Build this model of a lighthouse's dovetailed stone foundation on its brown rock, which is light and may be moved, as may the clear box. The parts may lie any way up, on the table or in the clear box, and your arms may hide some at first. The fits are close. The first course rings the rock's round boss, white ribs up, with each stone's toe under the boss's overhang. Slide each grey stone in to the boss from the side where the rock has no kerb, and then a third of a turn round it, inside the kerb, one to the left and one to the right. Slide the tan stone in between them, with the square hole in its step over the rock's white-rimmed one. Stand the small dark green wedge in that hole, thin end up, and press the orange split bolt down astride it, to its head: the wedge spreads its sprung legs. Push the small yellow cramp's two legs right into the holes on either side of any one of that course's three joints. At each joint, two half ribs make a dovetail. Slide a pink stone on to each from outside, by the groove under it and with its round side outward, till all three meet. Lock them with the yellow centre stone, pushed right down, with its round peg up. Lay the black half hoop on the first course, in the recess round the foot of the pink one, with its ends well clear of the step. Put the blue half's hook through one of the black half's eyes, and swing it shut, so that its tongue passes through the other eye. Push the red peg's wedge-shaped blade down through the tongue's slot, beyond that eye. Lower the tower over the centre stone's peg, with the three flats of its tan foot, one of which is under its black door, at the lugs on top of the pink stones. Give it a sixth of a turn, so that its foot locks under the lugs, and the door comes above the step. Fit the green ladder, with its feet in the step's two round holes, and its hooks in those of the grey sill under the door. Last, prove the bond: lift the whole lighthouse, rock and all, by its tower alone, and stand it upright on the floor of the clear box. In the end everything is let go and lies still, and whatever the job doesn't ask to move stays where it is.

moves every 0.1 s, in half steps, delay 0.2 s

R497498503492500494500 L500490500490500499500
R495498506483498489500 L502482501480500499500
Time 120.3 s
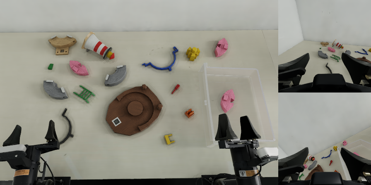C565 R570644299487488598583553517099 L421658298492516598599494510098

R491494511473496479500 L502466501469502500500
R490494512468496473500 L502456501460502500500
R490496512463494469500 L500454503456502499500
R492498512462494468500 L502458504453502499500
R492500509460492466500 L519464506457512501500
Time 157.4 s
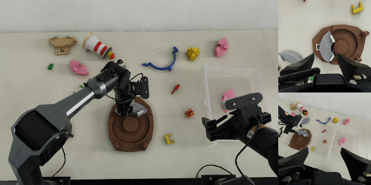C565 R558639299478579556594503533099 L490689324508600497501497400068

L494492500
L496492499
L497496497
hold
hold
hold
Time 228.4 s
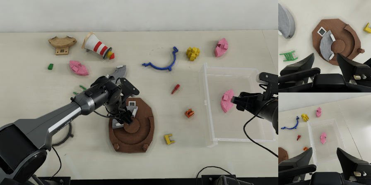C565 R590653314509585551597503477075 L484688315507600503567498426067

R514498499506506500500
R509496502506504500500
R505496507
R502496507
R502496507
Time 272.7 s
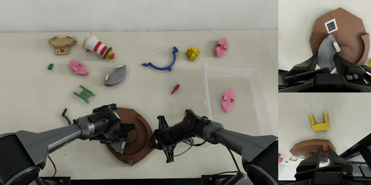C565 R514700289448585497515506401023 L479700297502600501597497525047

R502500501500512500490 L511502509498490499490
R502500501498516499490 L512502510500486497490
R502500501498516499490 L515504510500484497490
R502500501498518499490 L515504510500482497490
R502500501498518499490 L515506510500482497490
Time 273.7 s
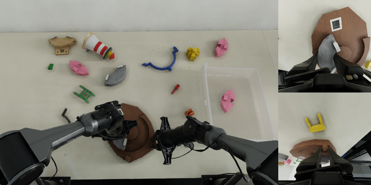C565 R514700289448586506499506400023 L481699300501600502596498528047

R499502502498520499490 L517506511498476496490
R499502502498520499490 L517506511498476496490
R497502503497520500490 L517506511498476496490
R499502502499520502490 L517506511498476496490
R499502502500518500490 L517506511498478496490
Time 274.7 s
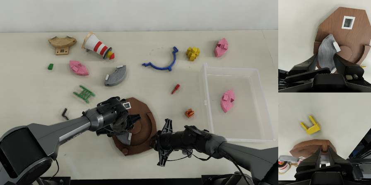C565 R513700290452586518475506403023 L484699305501600502592498538047

R496502502500516500490 L512508510500478497490
R497502500497514500490 L512508510500480497490
R496502502497514500490 L512508510498480496490
R496502502497514500490 L512506510497480497490
R496502502497512500490 L511506509497480497490
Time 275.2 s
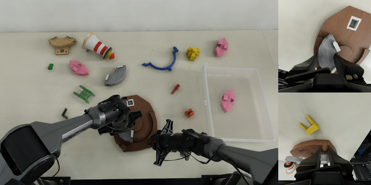C565 R512700291454586524464506407023 L486699307502600503590497544046

R494502500497512500490 L509508508498480499490
R496502499497510500490 L508508506498482499490
R496502499497508500490 L509508505497482497490
R496502499497506500490 L506508505498482499490
R496502499 L505508504498484499490
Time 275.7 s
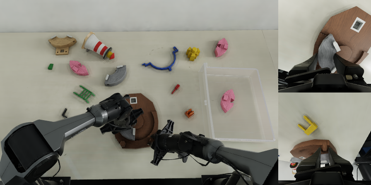C565 R512700291456586527457506410023 L487699308502600503588497547046

R496502499 L504508501498484499490
R496502499 L504508501498484499490
R497502497 L504506501498486499490
L504508501498486499490
R497502497 L503506503498488499490
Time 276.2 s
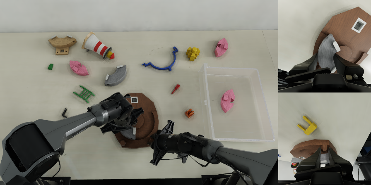C565 R512700291456585527456506410023 L487699308502600503587497549046

R497502497 L500506503498492499490
R497502497 L499506502
R497502497 L497504503
R497502497 L497504503
R497502497 L497504503
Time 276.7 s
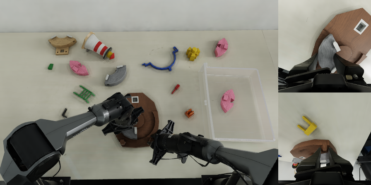C565 R512700291456585528455506411023 L488700308502600502584497554046

R497502497 L497504503
R498502496 L497504503
R498502496 L497504503
R498502496 L497502503
R498502496
R498502496498496499518 L497502500500502500514
R498502496498496499518 L497502500500502500512
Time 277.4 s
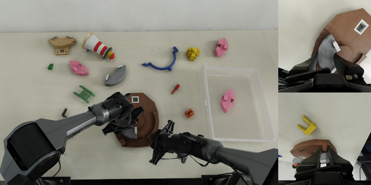C565 R512700292456586528454505411023 L488700308503600502584496554046

R497498497500496500512 L497502497499502502507
R493492502 L496504483496506505500
R495492503 L497504482496506505500
R495492503 L495504485496506505500
R495492503 L495504485496506505500
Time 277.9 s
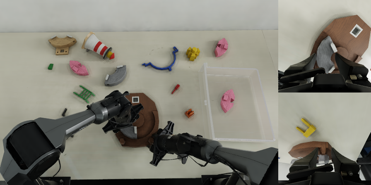C565 R512701291457587526456506410040 L488699311505600504582493556058

R495492503 L496504486496504505500
R495492503 L496502489
R495492503 L494502492
R495492503 L494502495
R495492503 L494502498
R495492503 L496502499
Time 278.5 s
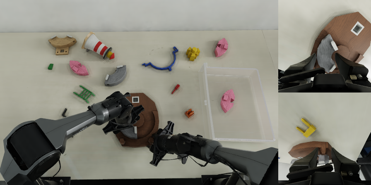C565 R512701291457587526456506410040 L488700310504600503583495555058

R495492503
R495492503
R495492503
R495492503
R495492503
R495492503
R495492503
R495492503
R495492503
R497476500505490504500 L500484500
R500462497509482505500 L500466500
R507448495513474503500 L502446507501496496500
R511438496516470503500 L507430516502492491500
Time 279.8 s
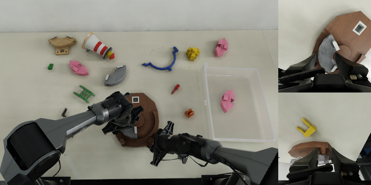C565 R513701290457587526460508409040 L487699308502600501584498555058

R516436503520466498500 L504434538500480487500
R519438511524466497500 L500442552496470483500
R522436532528466495500 L496454563493462481500
R521434549534464495500 L493464567491458479500
R525432560538464493500 L490476570490456478506
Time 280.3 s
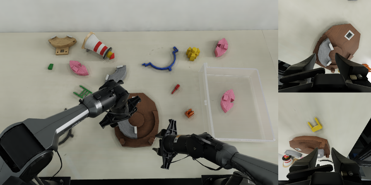C565 R518693289454586524483518403040 L486688316508600501575493565058

R530432563540464490500 L487486571488456480506
R538434564540464487500 L485490574487456478505
R543434563540466484500 L483490575488456477500
R549434563540466481500 L478492578491456477500
R554434560541468480500 L477494580491456477500
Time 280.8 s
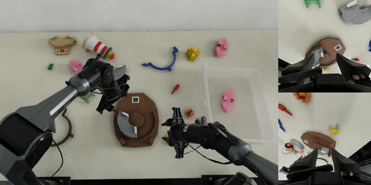C565 R526684299456584531509539408040 L481685331521598499552490585065

R560436556539468476500 L471498580491458477500
R562436553538470474500 L468500581491458477500
R544446540528478482500 L480498557494470482500
R545446536527480481500 L478500557494470482500
R554444538529478478500 L472502563494468479500
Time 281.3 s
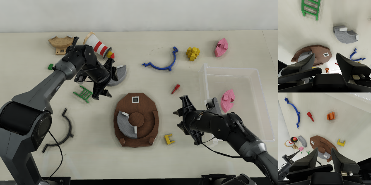C565 R537677309462584539535552422040 L472686346534594501525490596065

R548448533526482482500 L479502553494472482500
R554446533527480478500 L471510559494470482500
R562442532526480472500 L468514565496468480500
R552446526524482478500 L479512553496476483500
R559444524525482474500 L486522544495480485500
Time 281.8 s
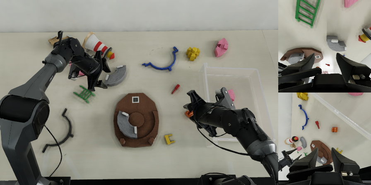C565 R547672314468584544552554434040 L466688356543590504507492599065

R570442523524480468500 L497532540495484485500
R557448520521484476500 L504526529496488489500
R562446516519484472500 L506512521499492492500
R572442514520482467500 L503498518504494495500
R561446512518486473500 L503492518505496497500
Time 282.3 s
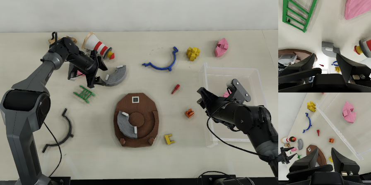C565 R558667317477585548569549446040 L463695360549587503497498600065

R566444509518484470500 L503492518505496497500
R574442505517482465500 L501492517505496497500
R561448505516486469500 L501496514
R567446499513486466500 L501498508
R573444494511486465500 L502500504
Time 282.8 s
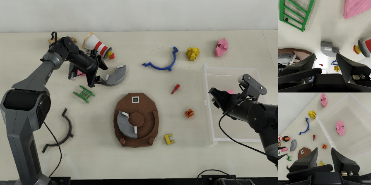C565 R571662318489585551583536458040 L464694362550586505496496600065

R565446495512486468500
R559450493510488469500
R553454490508490472500
R550454490509490474500
R545454491509492477500
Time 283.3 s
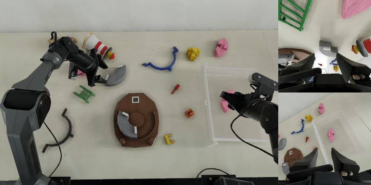C565 R582658316500586551592520467040 L464694362550586506496496600065

R534458495510494482500
R529462496509496484500
R527464496507498485500
R526466494507498485500
R526466494509498487500
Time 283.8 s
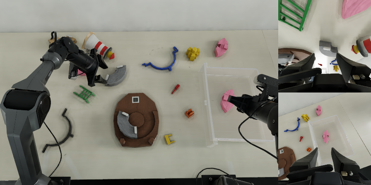C565 R588657314506586551595511472040 L464694362550586506496496600065

R526466494509498487500
R525468495507498485500
R520470496508498488500
R515470497509500492500
R511470499510500495500
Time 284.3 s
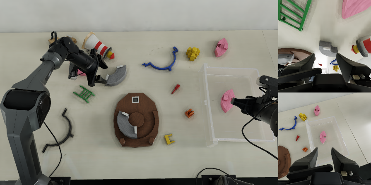C565 R592656313510586550596504474040 L464694362550586506496496600065

R508472499510502495500
R506472500510502495500
R504472501508502497500
R504476501508502497500
R503482503507500498500
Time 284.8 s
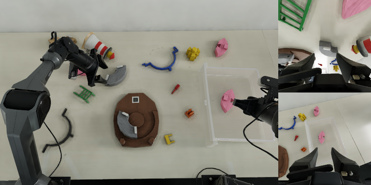C565 R592655313511585551597503474040 L464694362550586506496496600065

R503490503
R503494503
R502496501
hold
hold
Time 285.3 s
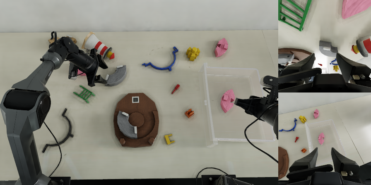C565 R593653313512584553596503474040 L464694362550586506496496600065

hold
hold
L504520498499498502500
L510534498
L511542496496498502500
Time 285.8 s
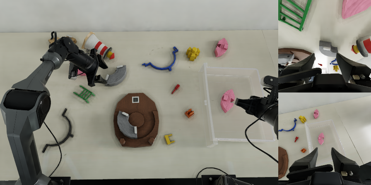C565 R593653313512584553597503474040 L464694363550586506495495600065

L515542495
L516534493
L515526495
L512522495
L512520495
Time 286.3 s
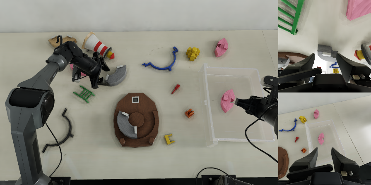C565 R593653313512584554597503474040 L466701363549587506494497600065

L511520493
L511520493
L511518493
L508512494
L505508494
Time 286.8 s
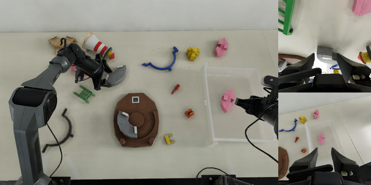C565 R593652313512583554597503474040 L467704363549587506494496600065

L504506493
L502504494
L504504493499500502470
L504504493499500502470
L502504494499500502484
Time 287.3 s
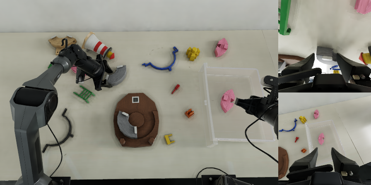C565 R593652313512583554597503474040 L468705363549587506494496600051

L501502496499500502491
L501502496499500502491
L501502496500500500491
hold
hold
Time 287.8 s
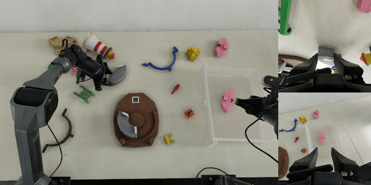C565 R593652313512583554597503474040 L468705363549587506494496600045

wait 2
L500482500
L500460500
L506434508510508503490
L510408516520516504490
L513402524532526506490
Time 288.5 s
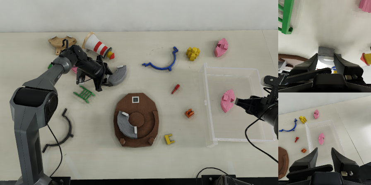C565 R593652313512583554597503474040 L469703362548588505496496600045

L515410526535532509490
L513428522535538509490
L514438517533540510490
L513444516532542512490
L513446516532542512490
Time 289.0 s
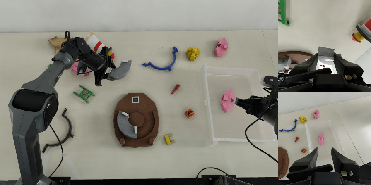C565 R593652313512583554597503474040 L473692364545589510517480597045

L513448516532542512490
L513450516532542512490
L513452516532542512490
L513454516532544512490
L513454516532544512490
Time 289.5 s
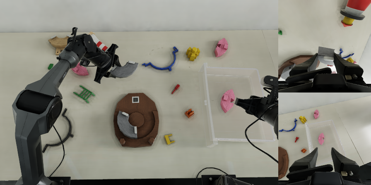C565 R593652313512583554597503474040 L478689365541590512546468583045

L513456516531544513490
L513456516531542513490
L513458516529542512490
L513462516529542512490
L511462518528544513490
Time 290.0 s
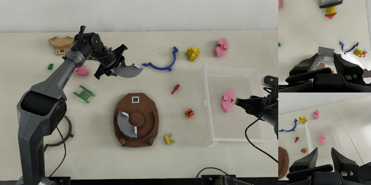C565 R593652313512583554597503474040 L482686365537592513572462559045

L513466516528544513490
L513468516527544515490
L514476515527544515490
L512476513527542515490
L511478515524542515490
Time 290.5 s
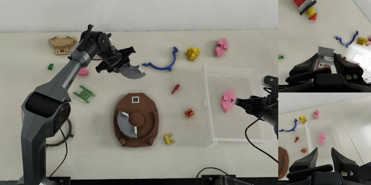C565 R593652313512583554597503474040 L487683365533593516590463524045

L513476519527542515490
L513474519527542515490
L514476517524544515490
L516476519524544515490
L515476516524542515490
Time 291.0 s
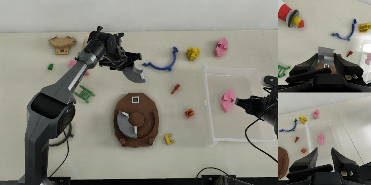C565 R593652313512583554597503474040 L491682365530594518596471494045

L514476512524542515490
L515476513524542515490
L515476516525544516490
L514476517525544516490
L514476517525542516490
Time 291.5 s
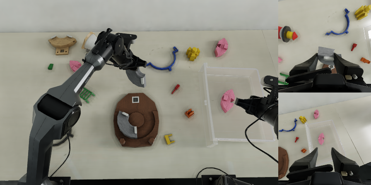C565 R593652313512583554597503474040 L496682364525595520591484461045

L516476519524542515490
L518476518524542515490
L518476518524542515490
L517478517523542517490
L517478517524542518490
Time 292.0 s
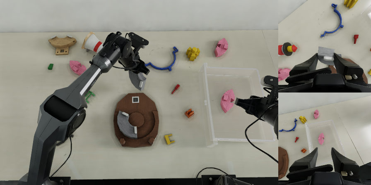C565 R593652313512583554597503474040 L500683363521595523575499433045

L515476516523540517490
L514476515521536515490
L511476518518528510490
L511476518518528510490
L511476518519530511490
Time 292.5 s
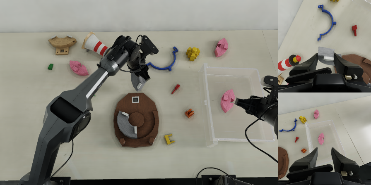C565 R593652313512583554597503474040 L503683362517595526552514416045

L510476516518526510490
L507476516515516505490
L503474518510506501490
L500474521510502498490
L497474519508500497490
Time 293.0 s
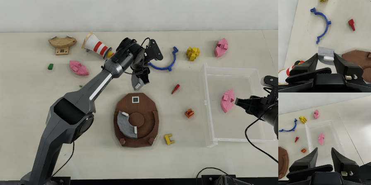C565 R593652313512583554597503474040 L505684361515595528537521409045

L496476517507500498490
L496476517507498498490
L495478515507498498490
L495488509
L496492505
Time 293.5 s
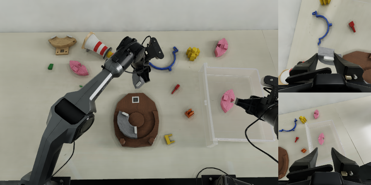C565 R593652313512583554597503474040 L506682363516594531536523410045

L497492503
L497494503
L497494503
L499494502
L502494501
L502494501
L502496501
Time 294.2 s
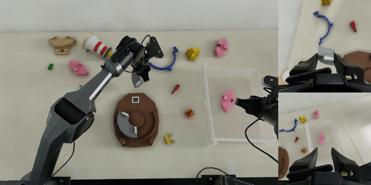C565 R593652313512583554597503474040 L505681364516594532536524410045

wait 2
L508498499505514507490
L515500497510528513490
L520504496512540520490
L525510492512544523490
L529512491512544523490
L529522491512544526490
L528526489511544528490
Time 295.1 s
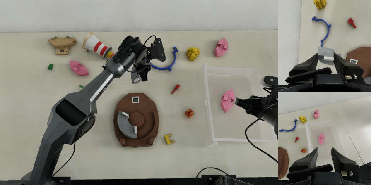C565 R593652313512583554597503474040 L507679364514592536513535407045

L526528491511544528490
L526526491511544528490
L528524492511544528490
L529524491511544528490
L528526489511544528490
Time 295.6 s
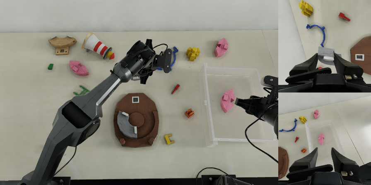C565 R593652313512583554597503474040 L511680362510591541475542413045

L526528488509544529490
L528530489509544529490
L526532488508542531490
L526532488508542531490
L526532485508542531490
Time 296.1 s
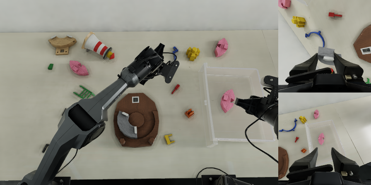C565 R593652313512583554597503474040 L515682361507589545444541428045

L524532484508542531490
L521534484507542532490
L521536484507544532490
L521540484507544532490
L521540481508542533490
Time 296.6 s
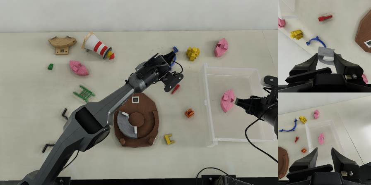C565 R593652313512583554597503474040 L518684359505587549422534448045

L520546480506542536490
L517554477504542538490
L511562475502542538490
L508562475502540538490
L499570473499534536490
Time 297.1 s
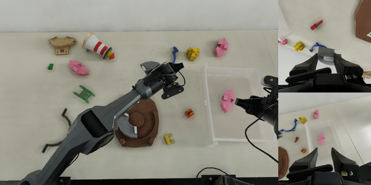C565 R593652313512583554597503474040 L522688357502585553405518474045

L494572474497526531490
L492566475495520525490
L492560482496512517490
L495554488497508513490
L495550490497504510490
